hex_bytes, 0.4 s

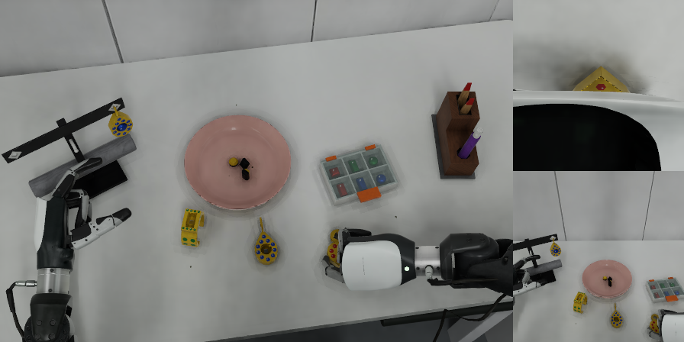R 162 1082 389, -14 92 37, -94 0 -34, 62, tips -63 111 176, -56 195 166, -41 122 106, -58 127 97, -85 124 93. L -234 916 437, 87 -11 48, -50 -21 84, 84, tips -4 100 189, -5 205 180, 5 124 115, 23 129 113, 45 130 116. Camera 1093, 0 89 46, 100 0 0

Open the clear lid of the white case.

81580080A80E8067FD0DF7F17838017F88857E68008008008008008008008008008008008008008008000F7800800800800800800800800800800800800800800800
